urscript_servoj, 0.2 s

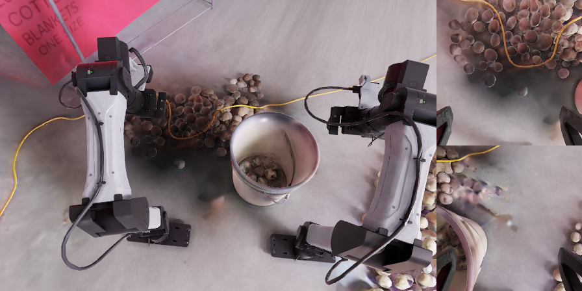R joints -13 77 98 -84 -6 -11, 272 -277 320, 47 -1 -88, -1 -100 1, 98. L joints 13 78 98 -85 6 10, 275 275 309, 44 -2 -90, 2 -100 2, 98. Camera -124 42 848, 49 3 -87, 10 -100 2
servoj([-0.2334, 1.3374, 1.7187, -1.4725, -0.0973, -0.1975]) # right
rq_move(0) # right
servoj([0.2236, 1.3611, 1.7090, -1.4796, 0.1094, 0.1794]) # left
rq_move(0) # left

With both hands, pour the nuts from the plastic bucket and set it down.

servoj([-0.2021, 1.3198, 1.7022, -1.4760, -0.0799, -0.2679]) # right
rq_move(86) # right
servoj([0.1789, 1.3515, 1.6902, -1.4532, 0.0897, 0.1519]) # left
rq_move(86) # left
